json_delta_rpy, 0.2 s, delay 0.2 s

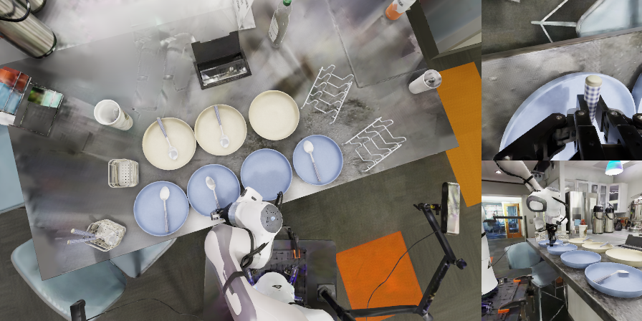R 341 230 64, -6 41 -91, -18 89 42, 14. Camera 450 206 988, 10 -6 -99, 2 -100 6

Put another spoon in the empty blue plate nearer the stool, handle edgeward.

{"arm": {"position": {"x": 0.1, "y": 0.0, "z": -1.8}, "grip": 0.01}}
